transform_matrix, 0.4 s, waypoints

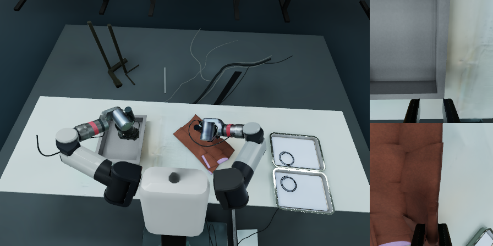R 414 -213 121, 30 -30 -90, 66 -61 43, 12. L 319 310 205, 0 0 -100, 0 -100 0, 25. Camera -166 -33 1343, 47 2 -88, 5 -100 1
right matrix: 0.683 0.664 0.304 0.414 0.730 -0.612 -0.303 -0.213 -0.015 0.429 -0.903 0.121; gripper: 0.012
left matrix: 1.000 -0.001 -0.002 0.319 -0.001 -1.000 0.001 0.310 -0.002 -0.001 -1.000 0.205; gripper: 0.025

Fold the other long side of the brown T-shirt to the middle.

right matrix: 0.667 0.605 0.435 0.368 0.745 -0.538 -0.395 -0.169 -0.005 0.587 -0.809 0.069; gripper: 0.000
left matrix: 1.000 -0.001 -0.002 0.319 -0.001 -1.000 0.002 0.310 -0.002 -0.002 -1.000 0.205
